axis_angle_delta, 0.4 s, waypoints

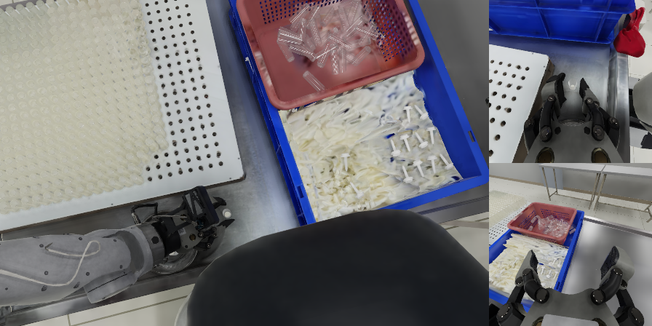R 354 -446 251, 90 36 -25, 37 -93 1, 121. L 256 55 48, 20 -83 -51, -97 -24 0, 25. Camera 189 28 936, 17 -4 -98, -21 -98 0

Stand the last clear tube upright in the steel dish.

left position: 0.1 -0.2 -0.3; rotation: 0.35 0.58 0.73 0.1; gripper: 2.6
